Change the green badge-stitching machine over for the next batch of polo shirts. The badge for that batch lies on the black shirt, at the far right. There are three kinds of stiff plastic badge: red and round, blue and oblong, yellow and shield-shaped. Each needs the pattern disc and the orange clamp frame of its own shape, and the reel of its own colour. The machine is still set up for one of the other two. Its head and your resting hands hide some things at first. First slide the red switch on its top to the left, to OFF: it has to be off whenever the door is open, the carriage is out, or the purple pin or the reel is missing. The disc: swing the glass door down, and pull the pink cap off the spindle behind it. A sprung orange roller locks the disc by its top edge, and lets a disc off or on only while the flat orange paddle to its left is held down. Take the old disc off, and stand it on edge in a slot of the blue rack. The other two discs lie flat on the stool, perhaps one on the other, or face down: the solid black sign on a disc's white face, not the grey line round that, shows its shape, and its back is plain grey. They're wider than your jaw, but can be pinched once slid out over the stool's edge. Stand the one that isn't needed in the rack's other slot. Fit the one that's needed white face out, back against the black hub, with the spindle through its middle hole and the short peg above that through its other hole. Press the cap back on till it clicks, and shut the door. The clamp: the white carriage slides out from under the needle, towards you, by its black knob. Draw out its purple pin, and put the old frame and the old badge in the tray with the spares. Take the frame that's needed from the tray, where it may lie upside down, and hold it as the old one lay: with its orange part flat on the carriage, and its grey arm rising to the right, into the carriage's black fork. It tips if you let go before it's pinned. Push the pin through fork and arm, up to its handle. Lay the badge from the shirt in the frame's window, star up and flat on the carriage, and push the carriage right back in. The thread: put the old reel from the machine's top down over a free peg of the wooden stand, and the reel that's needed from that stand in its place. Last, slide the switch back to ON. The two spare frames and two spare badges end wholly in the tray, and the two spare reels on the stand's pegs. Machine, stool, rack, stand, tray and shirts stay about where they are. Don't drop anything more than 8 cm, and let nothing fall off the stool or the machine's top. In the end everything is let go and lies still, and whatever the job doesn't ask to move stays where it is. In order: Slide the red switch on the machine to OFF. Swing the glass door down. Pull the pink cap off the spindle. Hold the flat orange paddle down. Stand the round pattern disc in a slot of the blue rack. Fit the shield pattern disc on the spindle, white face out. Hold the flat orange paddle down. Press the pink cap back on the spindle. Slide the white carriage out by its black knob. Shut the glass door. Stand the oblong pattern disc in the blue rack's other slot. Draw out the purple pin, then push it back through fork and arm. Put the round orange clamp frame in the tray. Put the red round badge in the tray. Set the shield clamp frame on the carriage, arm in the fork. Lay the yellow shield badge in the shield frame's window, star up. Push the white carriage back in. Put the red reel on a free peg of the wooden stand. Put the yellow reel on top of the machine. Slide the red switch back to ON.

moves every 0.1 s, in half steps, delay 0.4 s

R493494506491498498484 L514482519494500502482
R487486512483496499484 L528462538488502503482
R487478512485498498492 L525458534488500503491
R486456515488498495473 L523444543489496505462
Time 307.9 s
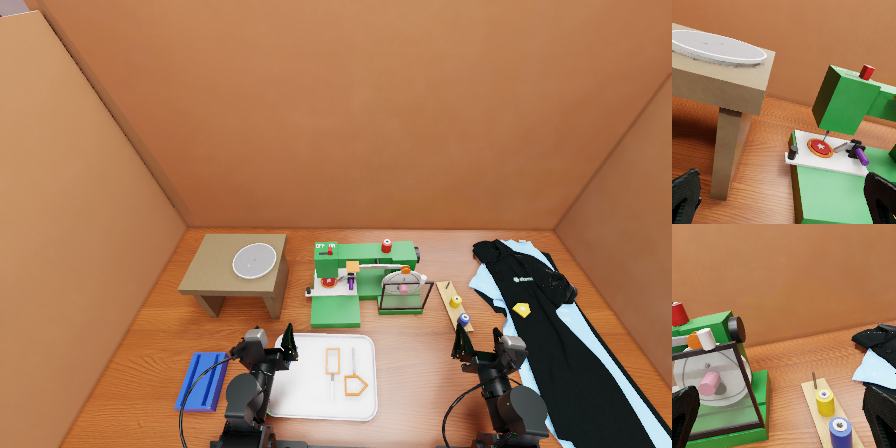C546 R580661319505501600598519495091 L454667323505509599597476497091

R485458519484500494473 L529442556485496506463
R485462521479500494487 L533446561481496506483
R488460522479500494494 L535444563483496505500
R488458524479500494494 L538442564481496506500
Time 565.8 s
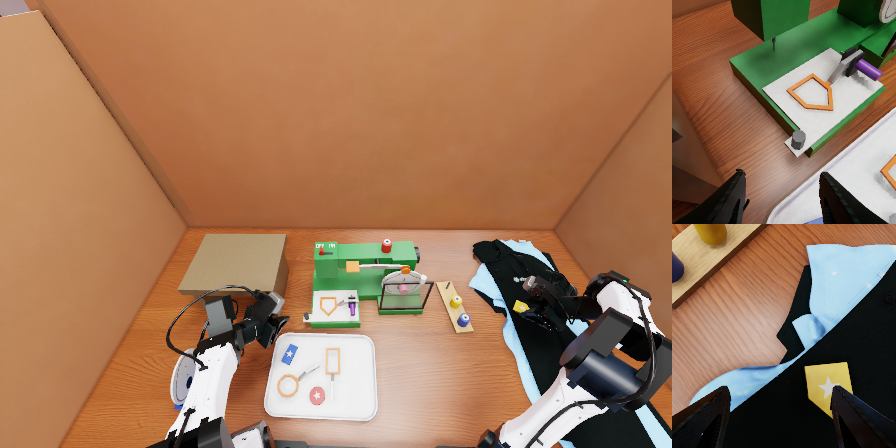C546 R636689345465584542567491574057 L456678337552557563577500436042

R493526519506490507500
R477530515503492510500
R475526514501494510500
R477526515503496510500
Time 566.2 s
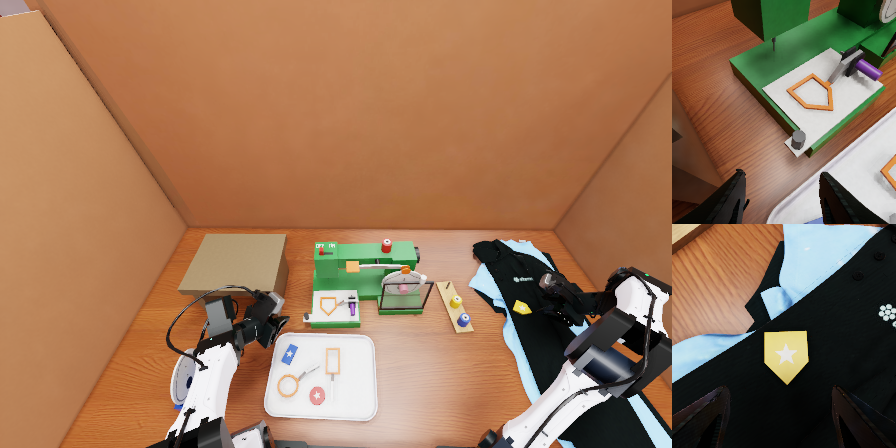C546 R648690347463584540562490578057 L456678337552557563577500436042

R475528516503498510500
R471530515503498510500
R464534513500498513500
R463528515500498513500
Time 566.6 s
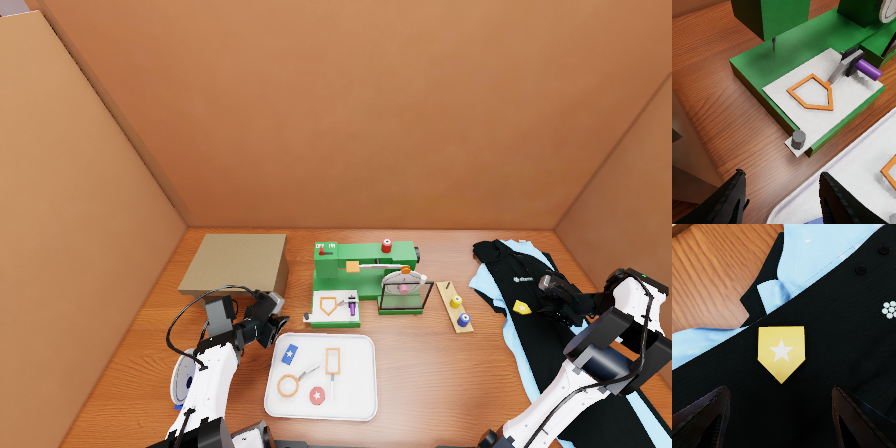C546 R649693348462584539560490579057 L456678337552557563577500436042

R465526516501498512500
R464524513500498515500
R465520508498498515500
R465516508498500515500
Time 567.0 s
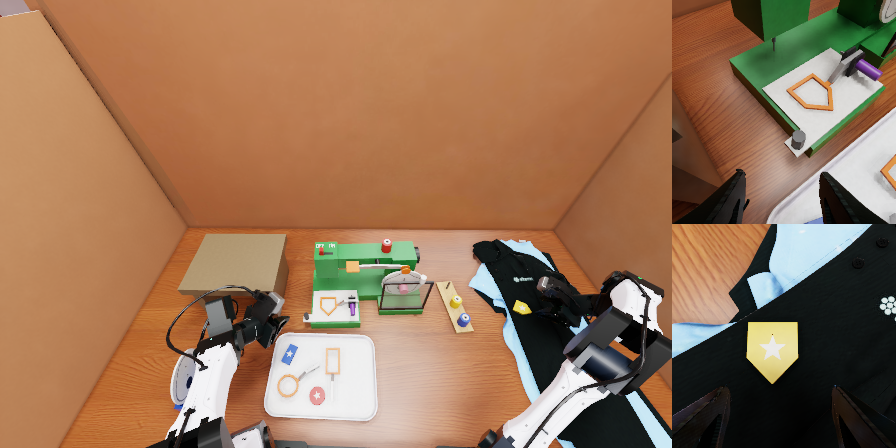C546 R650696349464584541560487579057 L456678337552557563577500436042

R465516508498498515500
R465516508498498515500
R467516508500498515500
R471514507500500513500
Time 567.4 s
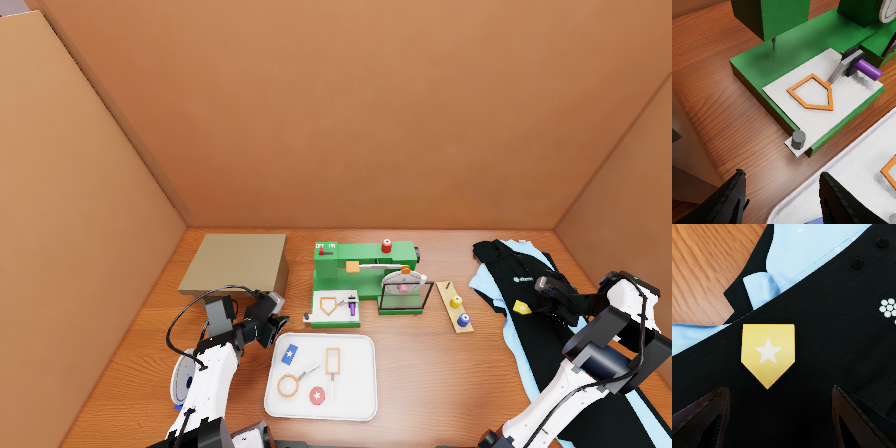C546 R650697350464584541559486579057 L456678337552557563577500436042

R480508504501500510500
R490502503502500506500
hold
hold
hold
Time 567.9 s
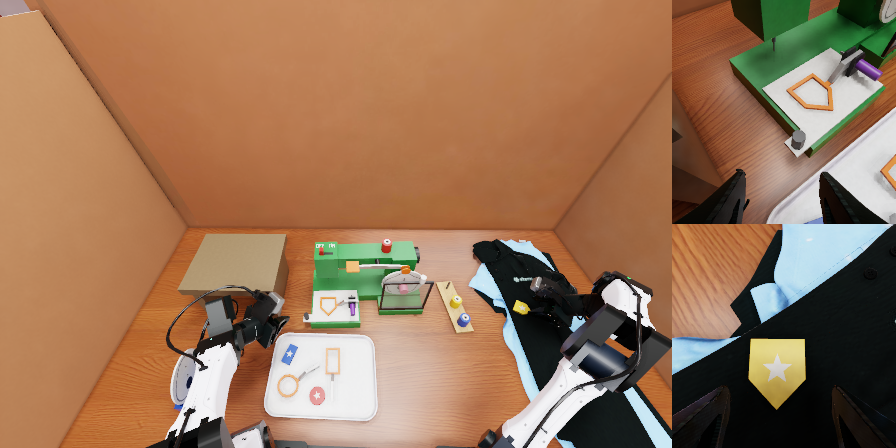C546 R647699351460582540559489580057 L456678337552557563577500436042

hold
R495512504
R490518509
R487518512
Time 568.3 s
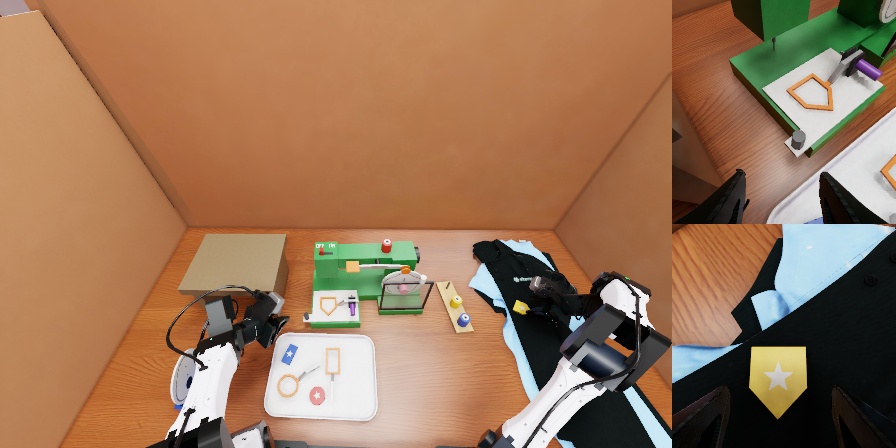C546 R646699351459581541560490580057 L456678337552557563577500436042

R489516512
R492514509
R493514506
R495514506
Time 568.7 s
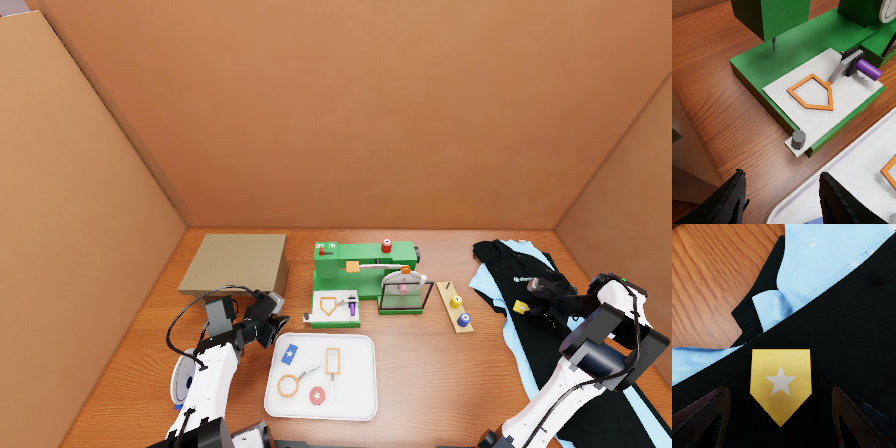C546 R645701352459581541559490580057 L456678337552557563577500436042

R494514508
R494512508
R495508506
R499504502
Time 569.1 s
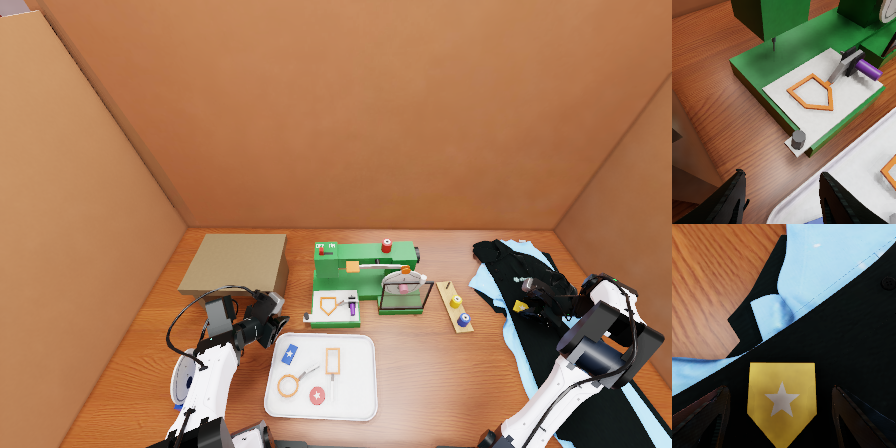C546 R643704353458581541559490580057 L456678337552557563577500436042

hold
hold
hold
hold
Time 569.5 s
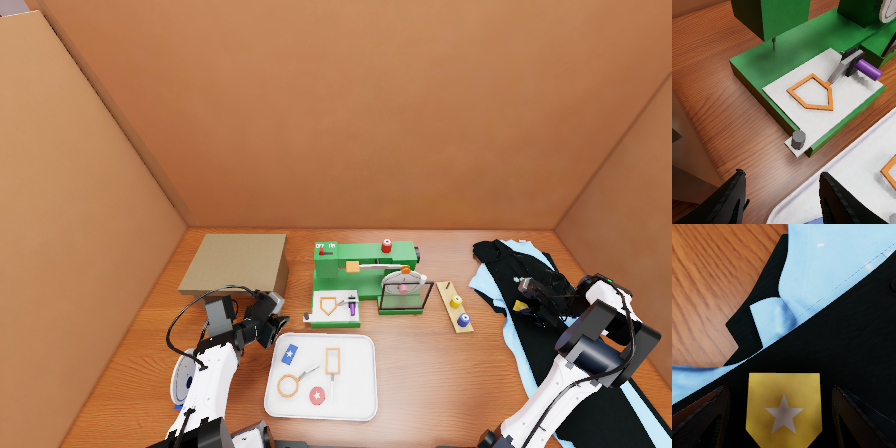C546 R642705354458581541559490580057 L456678337552557563577500436042

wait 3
R500502500500502500500
R500504500
R498504499
hold
hold
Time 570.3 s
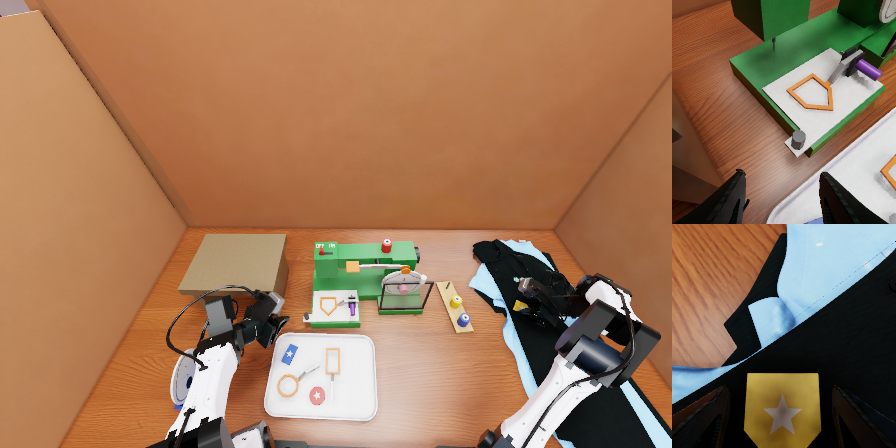C546 R642705354459581541560490580057 L456678337552557563577500436042

hold
R499500498498500501473
R499500498498500501473
R500500500498500501486
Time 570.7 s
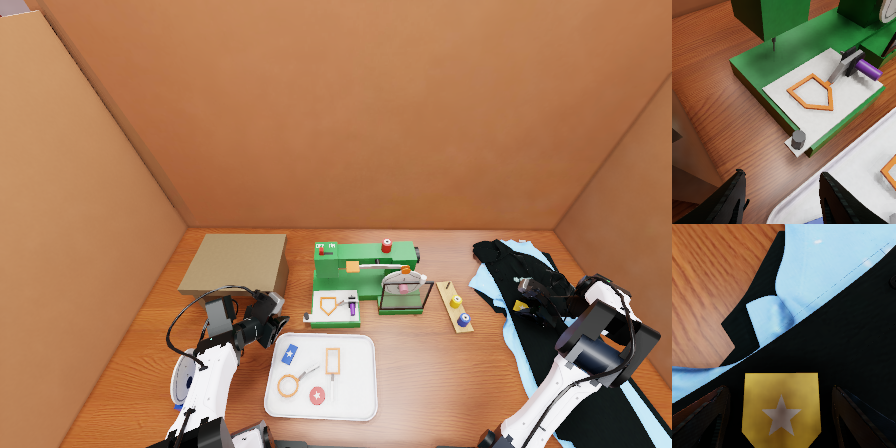C546 R642706354459581541560490579057 L456678337552557563577500436042

R500500500500500500491
R502500499500500500492
R500500500500500500492
R508458506503500495490
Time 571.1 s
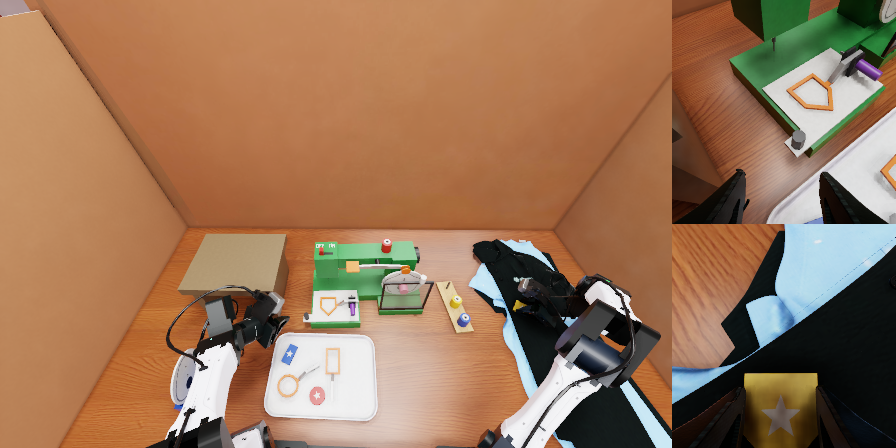C546 R642706354459581541560490579039 L456678337552557563577500436042

R514418511508500491490
R514418511508500491490
R511430509506500492490
R503444503503500497490
R508448506507500494490
R511454509508500491490
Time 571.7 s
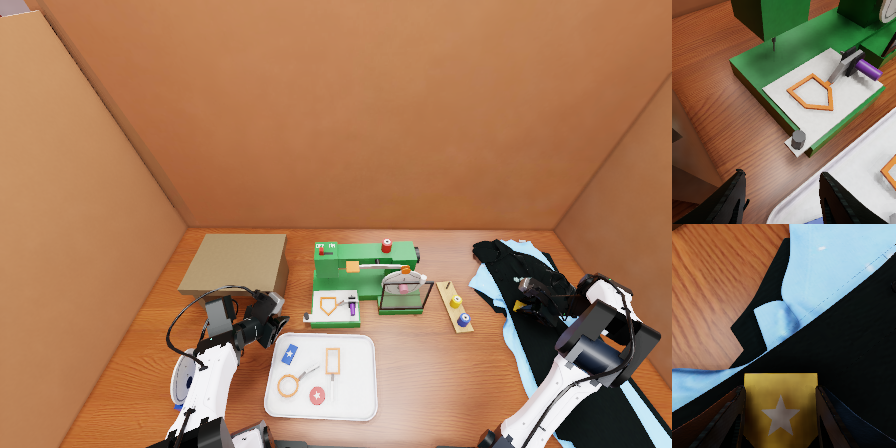C546 R641704354457581540560493579039 L456678337552557563577500436042

R512456511508500491490
R512456511508500491490
R514458511508500491490
R511460509508500491490
